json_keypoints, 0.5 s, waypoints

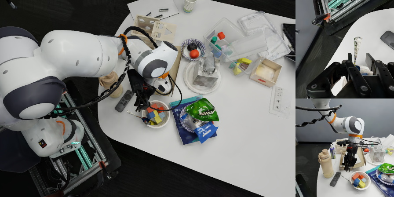R 358 -102 181, -61 -21 -76, 26 85 -45, 34. Camera 280 -306 1076, 15 23 -96, 84 -55 0
{"arm": {"points": [431.7, -75.8, 272.1, 351.0, -124.8, 193.3, 365.2, -78.3, 168.6]}}

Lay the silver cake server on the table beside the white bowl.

{"arm": {"points": [396.7, -84.3, 230.8, 316.5, -134.7, 152.1, 330.6, -87.8, 127.1]}}
